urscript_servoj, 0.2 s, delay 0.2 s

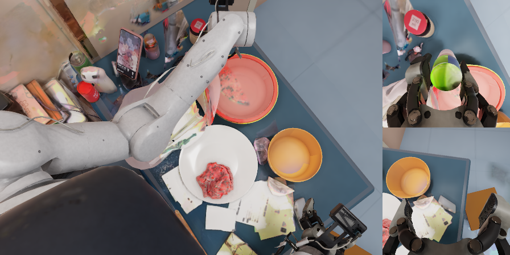R joints -88 -79 92 -125 -78 -3 63, 461 -251 212, 81 10 -58, 13 -99 2, 121. L joints 37 -104 -112 -63 123 38 -81, 575 324 160, 26 33 -91, 78 -62 -1, 45. Camera 210 3 1032, 13 17 -98, 80 -61 0
servoj([-1.5425, -1.3798, 1.6127, -2.1890, -1.3584, -0.0478, 1.1009]) # right
rq_move(0) # right
servoj([0.6408, -1.8103, -1.9470, -1.1052, 2.1451, 0.6565, -1.4150]) # left
rq_move(159) # left

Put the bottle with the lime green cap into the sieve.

servoj([0.7092, -1.8867, -1.8518, -1.2423, 2.1336, 0.4640, -1.4745]) # left
rq_move(255) # left
